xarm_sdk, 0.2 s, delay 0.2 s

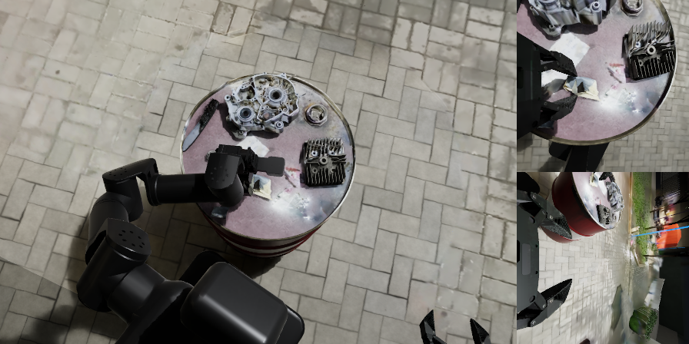R 379 -436 209, 75 33 -58, 40 -92 0, 95. L 390 192 35, 9 -16 -98, -89 -46 0, 50. Camera 140 -14 1320, 21 16 -96, 59 -81 0
right.set_servo_cartesian([379.4, -436.3, 209.2, 180.0, -54.9, 23.6])
right.set_gripper_position(850)
left.set_servo_cartesian([389.5, 192.0, 35.2, -179.7, -10.4, -62.8])
left.set_gripper_position(447)

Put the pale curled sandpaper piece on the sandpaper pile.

left.set_servo_cartesian([391.2, 193.1, 36.4, -179.4, -10.3, -62.8])
left.set_gripper_position(436)
